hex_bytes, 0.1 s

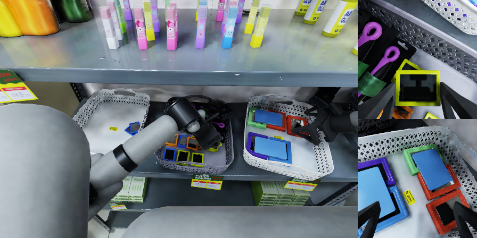R 399 418 394, -38 67 64, 69 -26 68, 86. L 118 498 385, 51 84 19, 38 -3 -92, 51. Base. Camera 547, 0 72 70, 100 0 0

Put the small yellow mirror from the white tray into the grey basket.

8008008008008008000727D57D983B8247FD7FC9DB800800800
